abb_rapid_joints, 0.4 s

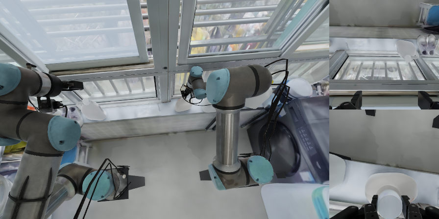R joints 94 -46 107 -151 -87 -5, 568 -162 228, -1 5 -100, -15 99 5, 41. L joints 72 -126 113 -102 -81 -16, 370 418 773, 45 2 -89, -2 100 1, 88. Camera -7 56 1339, 40 -2 -92, -9 -100 -1
T_ROB_R: MoveAbsJ [94.3,-46.0,107.3,-150.8,-87.0,-4.6], vmax, fine, tool0;
T_ROB_R: g_MoveTo 41.3;
T_ROB_L: MoveAbsJ [72.4,-126.2,112.9,-102.1,-81.1,-16.3], vmax, fine, tool0;
T_ROB_L: g_MoveTo 87.6;

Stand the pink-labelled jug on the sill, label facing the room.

T_ROB_R: MoveAbsJ [94.9,-46.2,107.4,-150.7,-87.0,-4.0], vmax, fine, tool0;
T_ROB_R: g_MoveTo 0.9;
